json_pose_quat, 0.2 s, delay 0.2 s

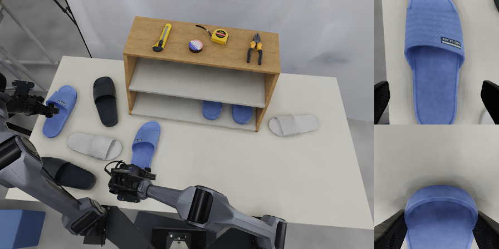R 181 180 22, 36 -1 -93, 6 100 1, 65. L 377 579 111, 41 -2 -91, -8 -100 -1, 98. Camera 2 -4 893, 42 1 -91, 8 -100 3
{"right": {"position": [0.181, 0.180, 0.022], "rotation": [0.182, 0.030, 0.983, -0.001], "gripper": 0.065}, "left": {"position": [0.377, 0.579, 0.111], "rotation": [0.004, 0.977, -0.039, 0.209], "gripper": 0.098}}

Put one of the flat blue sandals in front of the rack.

{"right": {"position": [0.181, 0.187, 0.019], "rotation": [0.178, 0.028, 0.984, 0.010], "gripper": 0.099}, "left": {"gripper": 0.099}}
